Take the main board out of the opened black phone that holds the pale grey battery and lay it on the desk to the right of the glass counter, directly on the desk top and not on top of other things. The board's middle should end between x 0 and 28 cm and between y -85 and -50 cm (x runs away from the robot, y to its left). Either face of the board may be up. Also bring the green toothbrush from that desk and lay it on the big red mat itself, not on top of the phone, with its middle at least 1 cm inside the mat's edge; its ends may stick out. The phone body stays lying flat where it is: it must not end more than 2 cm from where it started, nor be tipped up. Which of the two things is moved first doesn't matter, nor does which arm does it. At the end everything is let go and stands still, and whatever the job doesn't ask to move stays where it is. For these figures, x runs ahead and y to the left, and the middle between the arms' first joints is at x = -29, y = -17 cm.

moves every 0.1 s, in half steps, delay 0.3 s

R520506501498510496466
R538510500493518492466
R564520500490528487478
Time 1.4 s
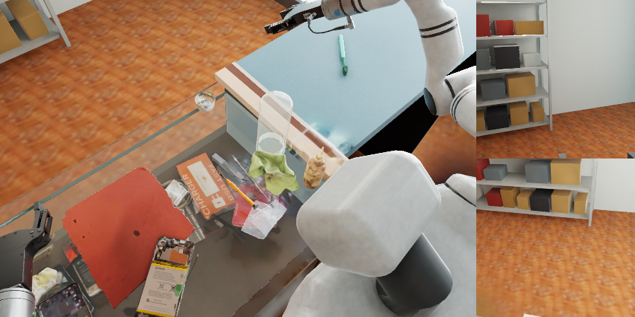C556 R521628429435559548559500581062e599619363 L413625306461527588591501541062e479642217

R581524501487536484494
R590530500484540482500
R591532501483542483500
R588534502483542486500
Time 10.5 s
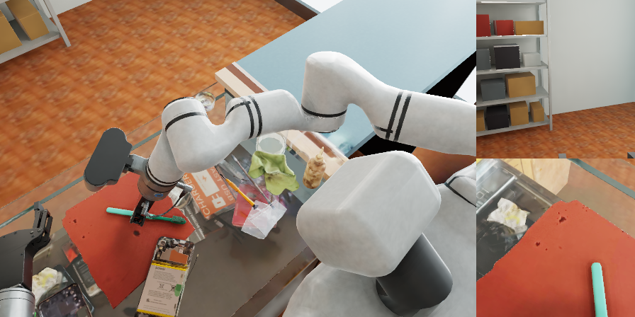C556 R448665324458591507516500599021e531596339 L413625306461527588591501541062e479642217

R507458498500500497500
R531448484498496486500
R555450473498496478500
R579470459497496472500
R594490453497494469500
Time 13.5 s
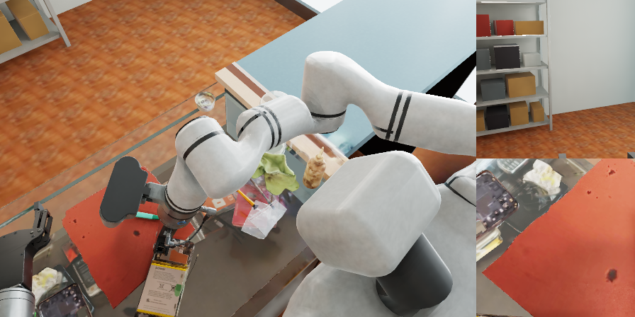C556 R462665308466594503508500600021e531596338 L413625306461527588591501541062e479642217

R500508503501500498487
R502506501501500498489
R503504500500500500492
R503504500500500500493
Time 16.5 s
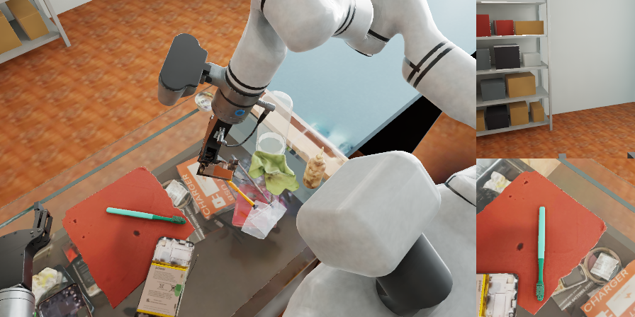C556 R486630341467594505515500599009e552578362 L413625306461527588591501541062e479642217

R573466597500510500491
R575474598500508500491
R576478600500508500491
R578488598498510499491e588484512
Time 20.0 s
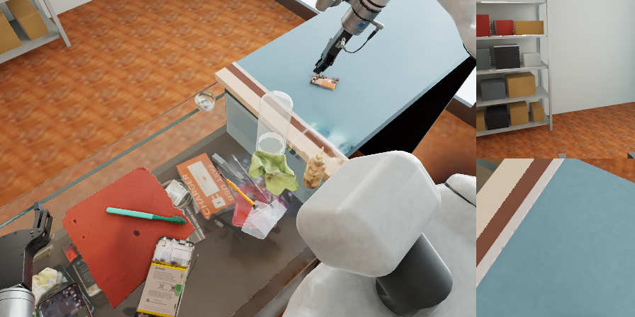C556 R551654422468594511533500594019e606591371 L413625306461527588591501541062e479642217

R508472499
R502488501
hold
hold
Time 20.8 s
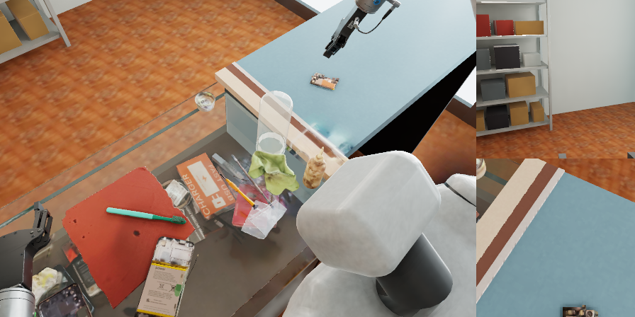C556 R554644422468594511534500594019e607585370 L413625306461527588591501541062e479642217

hold
hold
hold
hold
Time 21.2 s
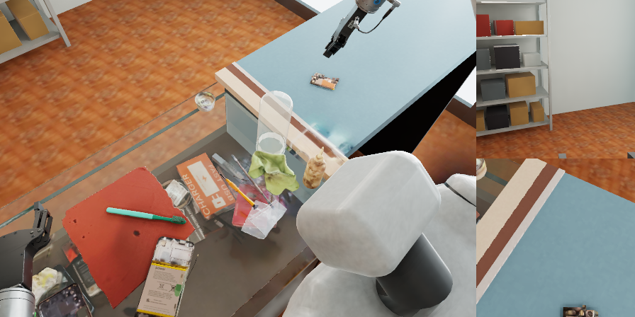C556 R554644422468594511534500594019e607584370 L413625306461527588591501541062e479642217

hold
hold
hold
hold
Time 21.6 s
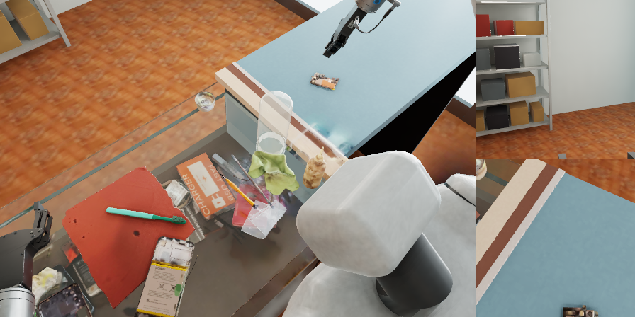C556 R554644422468594511533500594019e607584370 L413625306461527588591501541062e479642217

done
